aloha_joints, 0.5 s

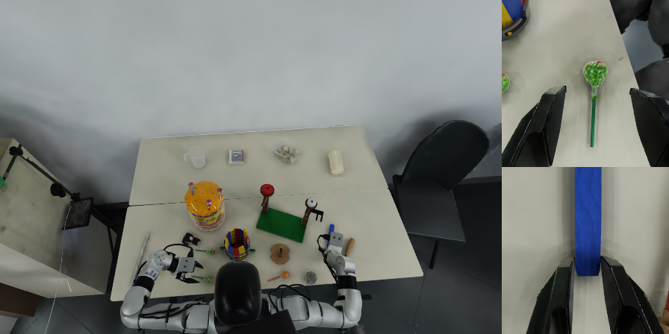R joints -4 -65 -15 1 92 61 -27, 241 -354 13, 46 -17 -87, -33 -94 0, 17. L joints -17 88 -27 -3 -39 -20 -77, 168 169 57, -18 -73 -66, -97 22 2, 48. Camera -106 -13 1159, 57 -3 -82, -5 -100 0
[-0.298, 1.540, -0.464, -0.044, -0.675, -0.343, -1.340, 0.58, -0.064, -1.136, -0.259, 0.026, 1.611, 1.063, -0.479, 0.21]

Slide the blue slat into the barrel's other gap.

[-0.304, 1.479, -0.499, -0.064, -0.602, -0.321, -1.287, 0.58, -0.014, -1.232, -0.406, -0.008, 1.802, 1.153, -0.580, 0.00]
